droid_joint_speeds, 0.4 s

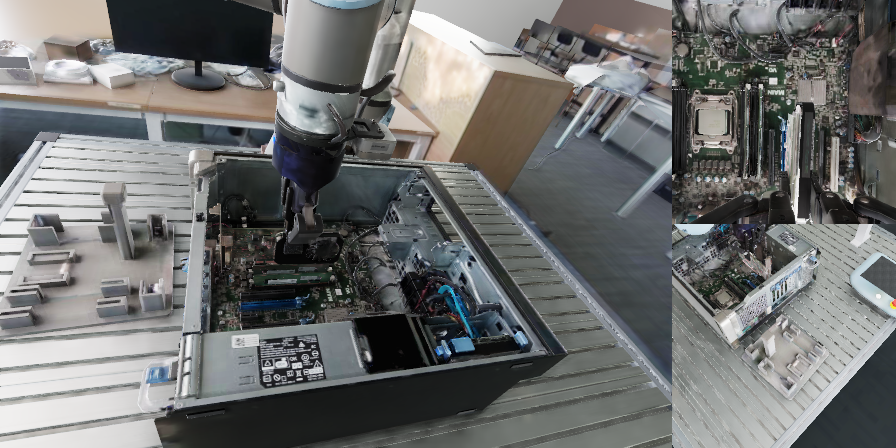R joints 62 -92 114 -112 -90 63, 457 -89 186, 0 1 -100, 100 0 0, 16. Camera 774 -177 505, -70 31 -64, 22 95 22

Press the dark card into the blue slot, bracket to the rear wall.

[0.00, 0.08, 0.08, -0.16, 0.00, 0.00, 1.00]
